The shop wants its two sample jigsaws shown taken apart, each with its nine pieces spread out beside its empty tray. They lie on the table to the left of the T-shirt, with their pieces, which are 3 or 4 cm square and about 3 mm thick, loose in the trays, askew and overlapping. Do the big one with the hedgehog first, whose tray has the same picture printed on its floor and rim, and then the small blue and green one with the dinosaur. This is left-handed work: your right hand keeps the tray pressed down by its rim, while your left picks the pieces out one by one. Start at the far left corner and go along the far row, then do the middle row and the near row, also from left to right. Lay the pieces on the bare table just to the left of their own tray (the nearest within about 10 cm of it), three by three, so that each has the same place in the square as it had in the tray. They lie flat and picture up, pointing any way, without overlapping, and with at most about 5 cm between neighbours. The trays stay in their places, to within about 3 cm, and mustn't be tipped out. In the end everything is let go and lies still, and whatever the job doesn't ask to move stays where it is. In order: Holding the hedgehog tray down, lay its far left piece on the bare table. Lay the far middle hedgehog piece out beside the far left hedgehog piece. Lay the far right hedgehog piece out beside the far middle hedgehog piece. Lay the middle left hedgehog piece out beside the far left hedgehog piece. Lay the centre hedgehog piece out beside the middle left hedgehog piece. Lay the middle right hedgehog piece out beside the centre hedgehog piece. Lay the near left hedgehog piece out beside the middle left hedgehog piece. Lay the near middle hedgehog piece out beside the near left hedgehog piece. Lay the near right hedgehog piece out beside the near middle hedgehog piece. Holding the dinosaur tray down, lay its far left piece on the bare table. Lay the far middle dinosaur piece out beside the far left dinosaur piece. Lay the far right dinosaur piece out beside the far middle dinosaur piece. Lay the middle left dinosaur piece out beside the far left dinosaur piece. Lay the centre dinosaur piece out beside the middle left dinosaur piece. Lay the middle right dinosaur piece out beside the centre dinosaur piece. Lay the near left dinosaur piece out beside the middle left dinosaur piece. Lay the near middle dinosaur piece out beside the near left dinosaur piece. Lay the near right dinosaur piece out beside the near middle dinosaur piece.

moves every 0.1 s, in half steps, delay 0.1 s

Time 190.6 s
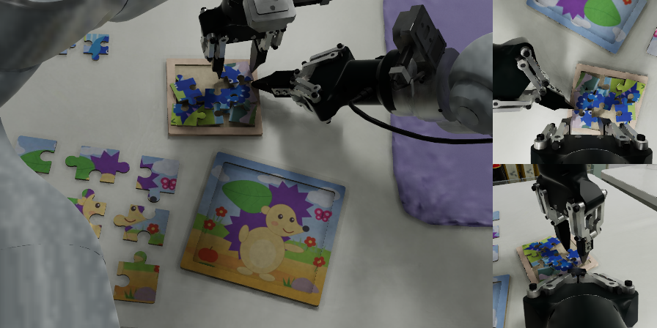C558 R525715403424557531538500592000e643646316 L520712407501599511403503475038e473603326

R504504500 L506488502
R504504500 L502492504
R504504500 L502492506
R504504500 L502492506
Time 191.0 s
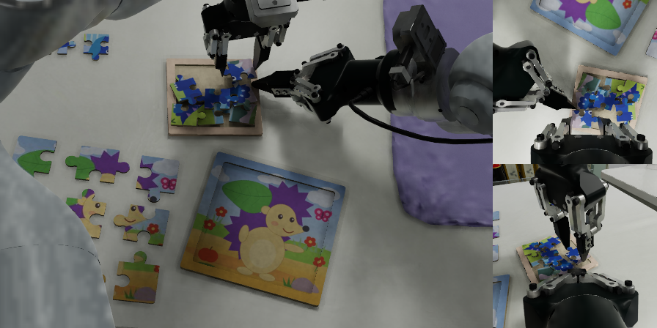C558 R525715403424557531538500592000e643646316 L521711406501599511403504476038e472603326

R504504500 L502492506
R504504500 L502494504
R504504500
R504504500
R504504500
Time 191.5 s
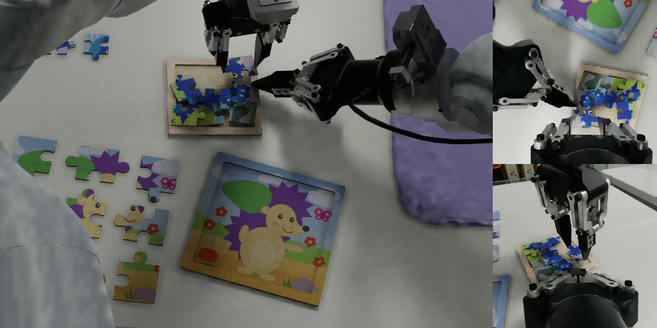C558 R525715403424557531538500592000e643646316 L521710407502599512403504475038e472602326

R504504500
R504504500 L473494509502500502500
R504504500 L447488517
R504504500 L427490522504502504500
R504504500 L423496522506502506500
R504504500 L431502518506502504500
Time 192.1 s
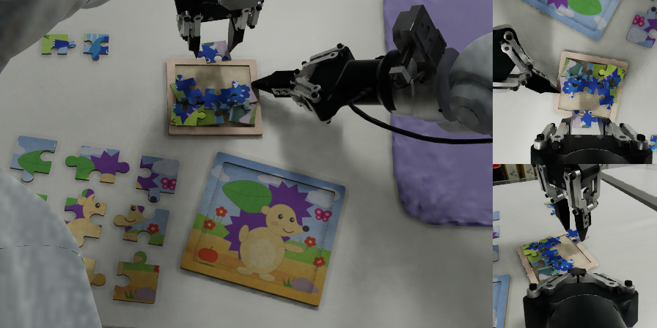C558 R525715403424557531538500592000e643646316 L511708411500599514403503477038e468601325

R504504500 L433506516504500504500
R504504500 L435510515504500504500
R504504500 L445512513
R504504500 L458514508502500502500
